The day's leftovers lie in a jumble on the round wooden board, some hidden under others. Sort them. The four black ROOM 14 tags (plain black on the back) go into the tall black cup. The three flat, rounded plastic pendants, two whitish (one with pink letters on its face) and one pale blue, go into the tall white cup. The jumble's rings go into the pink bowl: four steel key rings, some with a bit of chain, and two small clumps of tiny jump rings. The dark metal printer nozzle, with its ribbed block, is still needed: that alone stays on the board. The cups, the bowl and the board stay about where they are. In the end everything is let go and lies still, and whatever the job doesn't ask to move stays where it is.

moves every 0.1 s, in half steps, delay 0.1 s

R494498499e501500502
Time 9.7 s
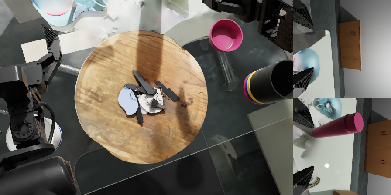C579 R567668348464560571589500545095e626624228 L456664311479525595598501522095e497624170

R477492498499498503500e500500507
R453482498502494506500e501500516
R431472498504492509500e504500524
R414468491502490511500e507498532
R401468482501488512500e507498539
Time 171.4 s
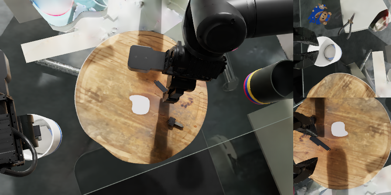C579 R544700285498600501513499599057e607594295 L462671247491600498597510523014e428579187

R457506461
R465506470500500500507e464506493
R469506475500500500506e467502494
R474504479499500498505
R477502484
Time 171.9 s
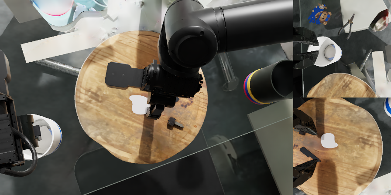C579 R534701276499600500514500599066e596597292 L462671247491600498597510523014e428579187

R481502486
R484502487
R487502487
R487504487
R487504487
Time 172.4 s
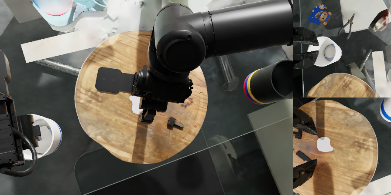C579 R530701273500600500514500599067e592598290 L462671247491600498597510523014e428579187

R488502489
R493502493
R498502497
hold
hold
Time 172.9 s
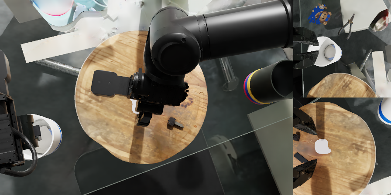C579 R528702271500600500514500599067e590599289 L462671247491600498597510523014e428579187

R501522497
R499540496
R503548493
R500546493
R501536494
R502526496
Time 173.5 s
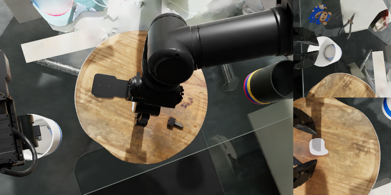C579 R528710271500600500514500599067e588601287 L462671247491600498597510523014e428579187

R501518497
R501512497
R499506498
R499504498
R499504498500502500477e502508492
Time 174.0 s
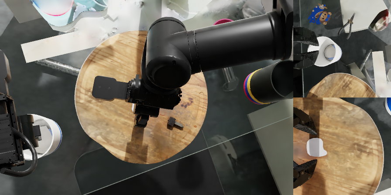C579 R528714271500600500514500599067e587602285 L462671247491600498597510523014e428579187

R499502498500502500477e502508492
R501502497500500500481
R503502501502500499492
R503504501502500499493
R503504501500500500493
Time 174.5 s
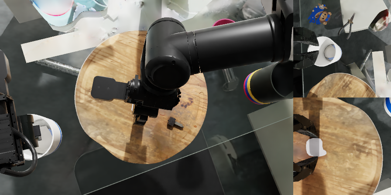C579 R527714270500600500515500599052e587603285 L462671247491600498597510523014e428579187

R503504501500500500493
R504494502
R504486502
R501462502
R496442508
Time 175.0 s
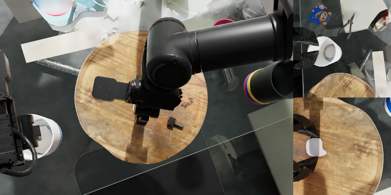C579 R528712270500600500515500599052e589602286 L462671247491600498597510523014e428579187

R491446516502494518490
R490456521502488532490
R500460522502486535490
R498460526504486534490
R500460524502486532490
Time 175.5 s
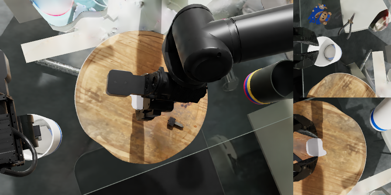C579 R525700273479598500506501600052e603598291 L462671247491600498597510523014e428579187

R500460524502486532490
R505476518502494518490
R509494510
hold
hold
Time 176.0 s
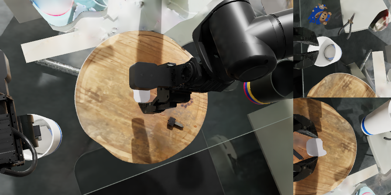C579 R525695277463593499499500600052e618593294 L462671247491600498597510523014e428579187

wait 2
R496490508501496512490 L523500516504502488500
R493480514500490522490 L545500530505502475500
R504482517499490520490 L554498541506502469500
R504484517498492518490 L557498546508502468500
R505490511499496513490 L540500534506502477500
R505492511500496510490 L540500534504502478500
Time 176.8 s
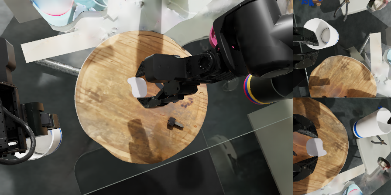C579 R523690280448585495492500600052e626589294 L474671255514599502597486521014e429582190

R500490507499494513490 L551500540505502472500
R501494509500496507490 L542500534506500477500
R504496507499498506490 L537502533506500477505
R498492508500496510490 L550504539506502469505
R504498509499498506490 L540504531504502478500
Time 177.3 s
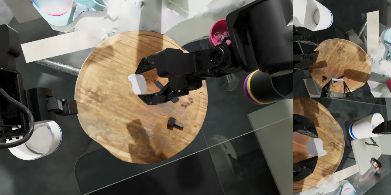C579 R522687281440580492487500599052e631588293 L486672263536593506591463518016e431587194

R506502506499500503490 L538504532504502478506
R502498503501498504490 L553504539507502471506
R504500502 L540504531504500478500
R502502503499500503490 L539504529503500479507
R501500502 L541504532505502475505
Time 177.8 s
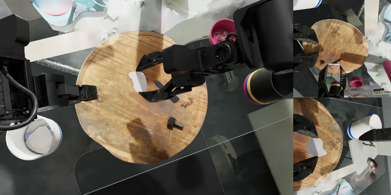C579 R522687282437577491486500599052e633587292 L497673271556582509581443515023e436594199

R504502502 L541502532506502477500
L521502520502500489500
L520502515500500490506
L523502516504502488506
L522502514504502488500
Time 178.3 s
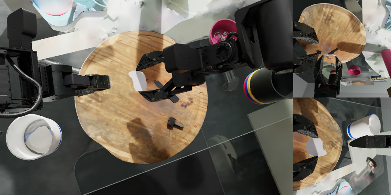C579 R522687282437577491486500599052e633587292 L505674277568573511572431512029e440599204

L516500513500500490500
L512500511500500493500
L512500511503500493500e499496513
R500500500501498502490 L513502508503502493500e498494511
L509504506501502494500
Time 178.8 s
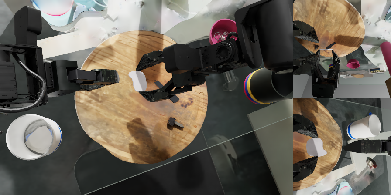C579 R522686282437577491485500599052e633587292 L509674279574566512565425510032e442601207

L508502509
L507500503
L503500501
hold
hold
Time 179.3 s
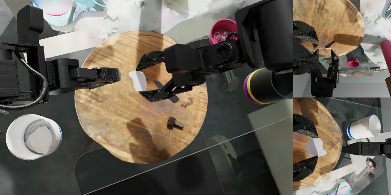C579 R522687282436577491485499599052e634587292 L510674281575565512564424510032e442601209

hold
L518512502
L532526505
L542536505
L544538504
L544536504
L541534504
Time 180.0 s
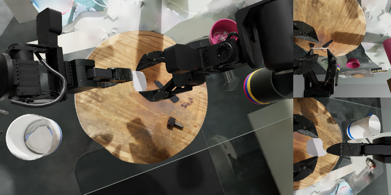C579 R522687282436576491485499599052e634587292 L518680282575565512564424509032e446605211

L524520500499500498468
L509508499499500498468
L497504499500498500477
L500500500500500500495
hold
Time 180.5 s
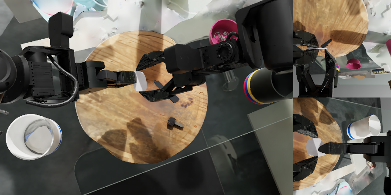C579 R522687282436576491485499599052e634587292 L523684282576564511564424510002e449607212

hold
hold
R501500502500500500514
R501500502500500500513
R500500500500500500510
R500500500500500500505
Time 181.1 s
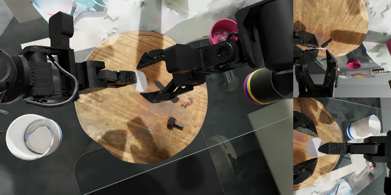C579 R523687282436576491485499599061e634587292 L523684282576564511564423510002e449607212

hold
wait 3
R506492501 L494498499
R513484501 L492494498
R521474503500500490500 L473480496
R528470505502500482500 L458466495
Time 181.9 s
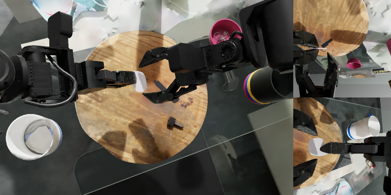C579 R525685282438578491485500599064e635586292 L522683282576564511563423510002e449607212

R511468509504500485500 L456468499
R504478507502500489500 L467476498
R501484502502498492500 L476484497
R499488503503498493500 L480488499
R498490501502500496500 L484488498
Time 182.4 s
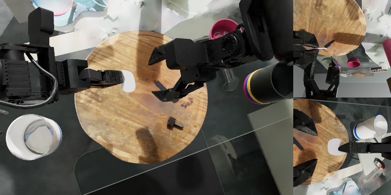C579 R529681283448585492485500599064e633581295 L514677281576564511563423510002e444603210

R499490498502500496500 L487488499
R502492499501500494500 L484490498
R500490500501498494500 L486490500
R498492501 L487490499
R496494501 L493494500
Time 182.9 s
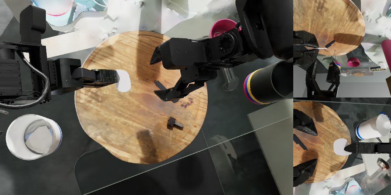C579 R530680283452587493485500599064e632580297 L511675281576564511563423510002e443601209

L494500499
Le493492500
hold
hold
hold
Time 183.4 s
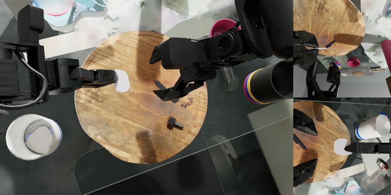C579 R530679284452587493485500599064e631580297 L511674281576564511563423510002e441600209

hold
hold
hold
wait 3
L479494487500498510499
L458490470496498519499
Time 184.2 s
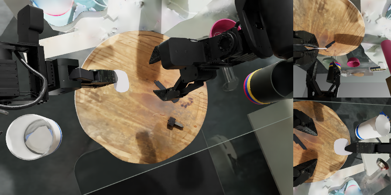C579 R530679284452587493485500599064e631580297 L510674280576564511564423510002e441600209

L443488459495498525499
L443488459496498527499
L450488461496498522499
L450488461496498522499
L445490458495498525499
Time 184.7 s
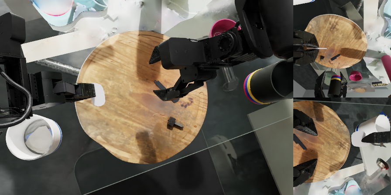C579 R530679284452587493485500599064e631580297 L496671271559580510579440514002e434591199

L450490461494498523499
L450490461495498525499
L446488457496498527499
L450488459496498522499
R508508497500510500495 L450490459496498522499
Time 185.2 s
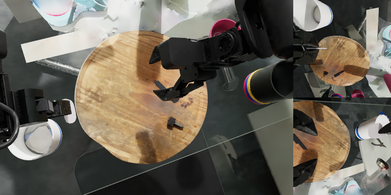C579 R530679284452587493485500599064e631580297 L482668261539592508590460519002e428581191

R514516495500520500495 L445490458495498525499
R519520489498520501500 L451490460494498523499
R519522489498524501492 L450498461495498525499
R525526490498530501494 L446504457495498528499
R518520488498518501495 L463504467495498518499
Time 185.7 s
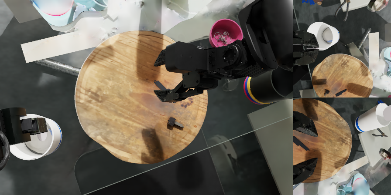C579 R532682284451587503503498600057e635584293 L469666252517598505596482522002e426572185

R520520487498516501493 L487532485496500505499
R517520493499522503494 L494562494
R521522488498520501495 L502558492
R519520489498518501493 L503558493
R519520492498522501494 L502568499
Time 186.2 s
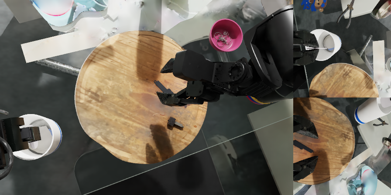C579 R536687282450586512520498598049e639588288 L465676249512599503597488523002e427574185

R519518492498518501500 L504558495
R518518490498516501494 L504558495
R518520495500520500495 L502568499
R517518493500516500500 L506558494
R518520490498516501495 L504556495
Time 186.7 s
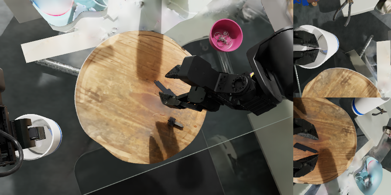C579 R539690282451585520535498594041e642591284 L465690249512599503597488522002e429582187

R520522494498520501500 L502566499
R523524492498522501493 L504562495e522542504
R522522493500522500495 L504550495e520536501
R522522493500520500493 L503526498500500500514
R518522490498518501495 L502510496500500500513
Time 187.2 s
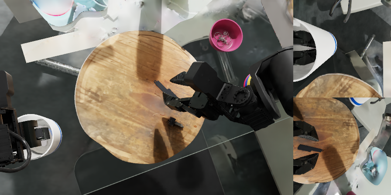C579 R543694281455584529552499586034e644595279 L465704248512599503597488523003e433591188

R516520492498516501495 L500502500500500500511
R514516493500514500500
R513514494500512500500 L500474500
R511514495500512500500 L500446500
R509512496500510500495 L497430502
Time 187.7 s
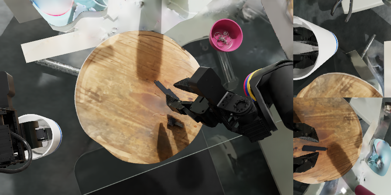C579 R546698280458584534563499578028e645598275 L466701248512599502597488523014e433590188

R507510496498508501495 L497428502
R506508498501506502500 L498436504
R506506498500506500500 L497440502
R507506496 L498442501
R503506498 L497448502
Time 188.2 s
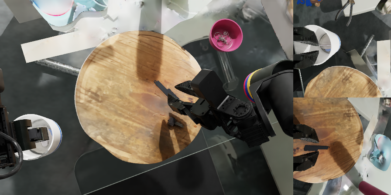C579 R548699279460584537567500574024e646600273 L465685248512599502597488523014e429581185

R504504499500502500500 L497458502
R503504501 L497476502
L498482501
L500480500
R502502499501502502500 L498480501
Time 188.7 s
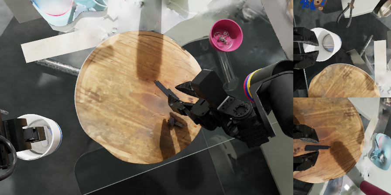C579 R548700279460584537568500573024e646600273 L465677248512599502597488523014e427576184

L498482501
R503504498 L498484501
L498484501
L498484501
L498486501
